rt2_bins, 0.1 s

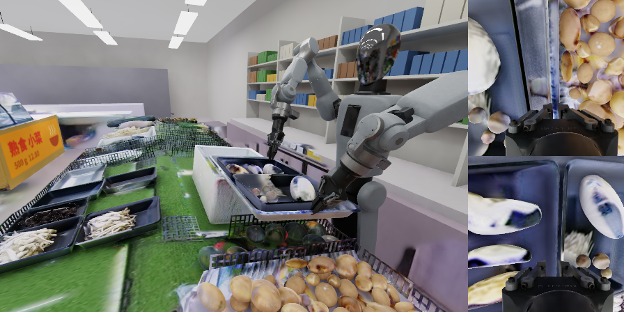R 473 -26 302, 35 33 -88, -6 94 33, 20. L 501 302 230, 30 -35 -89, 12 94 -33, 10. Camera 929 792 593, -31 -90 -29, -95 33 0

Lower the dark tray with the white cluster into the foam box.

0 127 136 125 129 131 130 208 128 128 128 128 128 128 255
